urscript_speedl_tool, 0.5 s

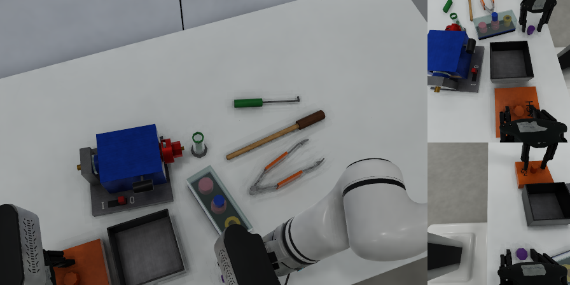R 28 653 49, -39 91 -13, -29 1 96, 39. L -227 632 43, 30 95 10, 31 0 -95, 41. Camera 679, 0 92 40, 100 0 0

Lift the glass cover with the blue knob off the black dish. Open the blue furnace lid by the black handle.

speedl(in_tool([0.024, 0.112, -0.116, 0.09, -0.04, -0.25]), a=5) # right
rq_move(92) # right
speedl(in_tool([0.093, -0.040, -0.070, 0.27, -0.06, -0.63]), a=5) # left
rq_move(51) # left
